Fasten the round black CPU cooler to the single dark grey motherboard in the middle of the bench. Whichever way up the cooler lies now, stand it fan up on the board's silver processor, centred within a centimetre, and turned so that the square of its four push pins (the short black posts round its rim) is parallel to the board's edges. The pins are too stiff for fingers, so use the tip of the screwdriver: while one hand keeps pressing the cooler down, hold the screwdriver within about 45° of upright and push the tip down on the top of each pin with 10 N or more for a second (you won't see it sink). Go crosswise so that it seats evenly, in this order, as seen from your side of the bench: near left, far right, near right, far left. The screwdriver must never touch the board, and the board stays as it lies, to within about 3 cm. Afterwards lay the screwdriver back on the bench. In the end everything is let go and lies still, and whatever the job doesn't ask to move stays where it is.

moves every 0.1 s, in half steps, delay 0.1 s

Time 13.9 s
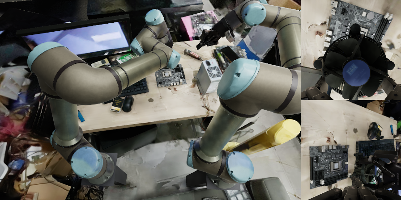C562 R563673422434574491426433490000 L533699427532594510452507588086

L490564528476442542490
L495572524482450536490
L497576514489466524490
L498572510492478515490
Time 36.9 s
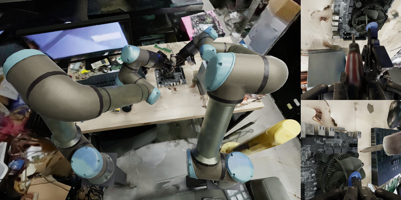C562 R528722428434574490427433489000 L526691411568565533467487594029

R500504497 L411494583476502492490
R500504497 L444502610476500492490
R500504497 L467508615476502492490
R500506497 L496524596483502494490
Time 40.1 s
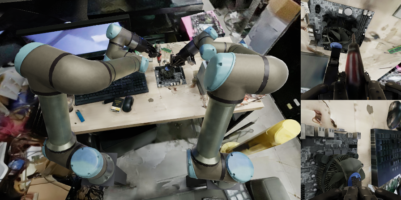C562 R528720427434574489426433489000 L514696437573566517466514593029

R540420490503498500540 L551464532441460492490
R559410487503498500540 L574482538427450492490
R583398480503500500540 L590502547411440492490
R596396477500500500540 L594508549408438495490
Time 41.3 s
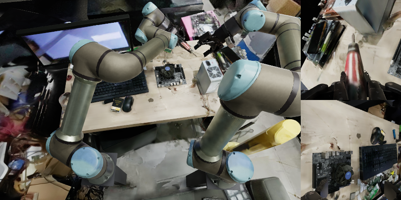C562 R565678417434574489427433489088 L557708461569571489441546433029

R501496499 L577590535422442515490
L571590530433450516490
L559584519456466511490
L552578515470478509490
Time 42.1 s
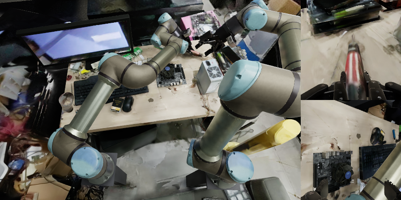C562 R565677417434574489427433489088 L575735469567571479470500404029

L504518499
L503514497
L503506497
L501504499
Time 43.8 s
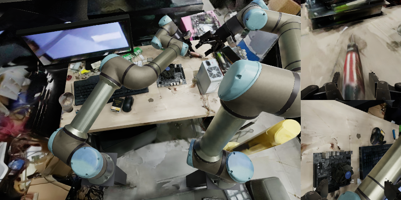C562 R565677417434574489427433489088 L576738469567571479470500404059

L500488500
L499468499
L497450497
L493426490
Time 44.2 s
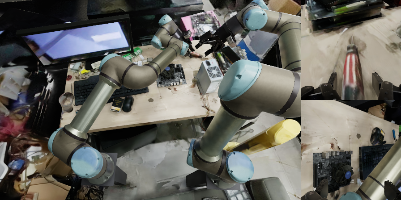C562 R565677417434574489427433489088 L575733468567571479470500404058

L488414484
L484408480
L481414479
L484436482
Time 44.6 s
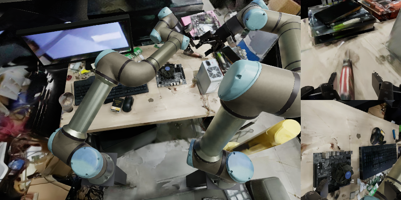C562 R565677417434574489427433489088 L573719465567571479470500405058

L486452488
L493476495
L496488498
L499496501
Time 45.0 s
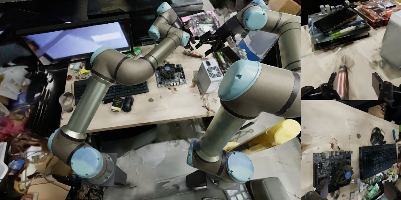C562 R565677417434574489427433489088 L572713463567571479470500405058

L499496501
L499496501
L499496501
L499496501
L499494501
L499494501
L499496501
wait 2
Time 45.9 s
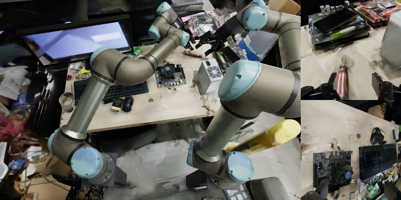C562 R565677417434574489427433489088 L571713463567571479470500404058

hold
hold
hold
hold
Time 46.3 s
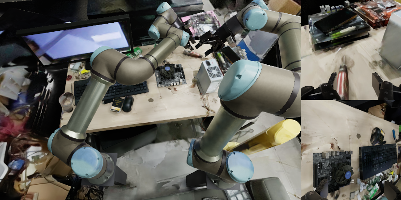C562 R565677417434574489427433489088 L571713463567571479470500404058

hold
hold
hold
hold
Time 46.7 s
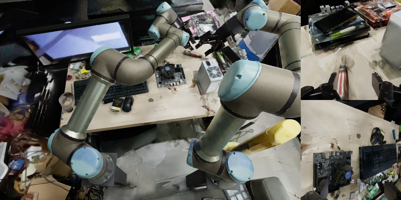C562 R565677417434574489427433489088 L571713463567571479470500404058

hold
hold
hold
hold
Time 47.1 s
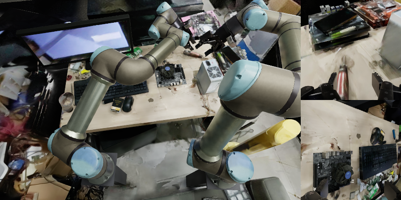C562 R565677417434574489427433489088 L571713463567571479470500404058

done
